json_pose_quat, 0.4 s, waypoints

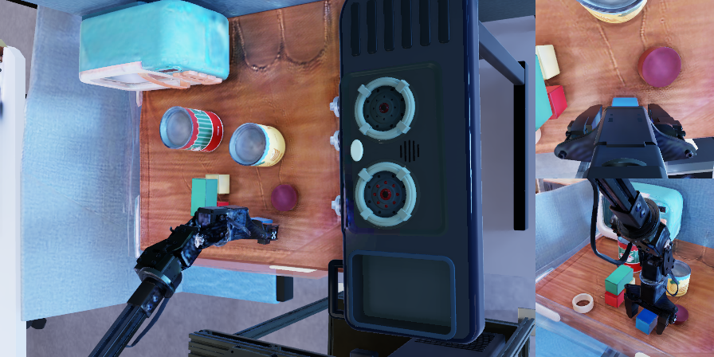R 274 -10 24, 1 0 -100, -9 -100 0, 51. Camera 364 -489 755, -2 53 -85, 3 -85 -53
{"arm": {"position": [0.274, -0.010, 0.024], "rotation": [0.001, 0.999, -0.044, 0.005], "gripper": 0.051}}

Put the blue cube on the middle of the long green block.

{"arm": {"position": [0.273, -0.012, 0.020], "rotation": [-0.002, 0.999, -0.048, 0.005], "gripper": 0.036}}
